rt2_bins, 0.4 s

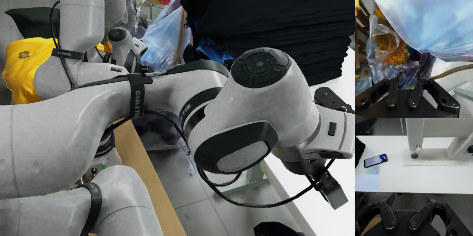R 354 -292 905, 51 0 -86, -1 -100 -1, 89. L 247 690 495, 24 39 -89, 93 -35 9, 50. Camera -49 -618 1465, 26 70 -67, 94 -35 0

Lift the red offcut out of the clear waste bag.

0 128 128 128 128 128 128 0 157 146 134 143 148 107 161
